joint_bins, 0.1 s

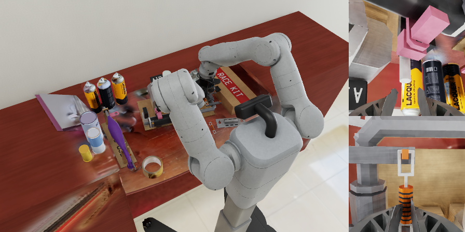R joints -135 92 106 -84 30 -41 33, 470 -98 117, 4 -1 -100, 20 98 0, 11. L joints 118 78 -117 -125 -6 24 -38, 477 149 199, 72 20 -67, -29 96 -2, 24. Camera -363 525 1178, 57 -31 -76, -48 -88 0

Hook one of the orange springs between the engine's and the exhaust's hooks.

129 128 128 127 128 129 128 0 128 128 128 128 128 128 128 76
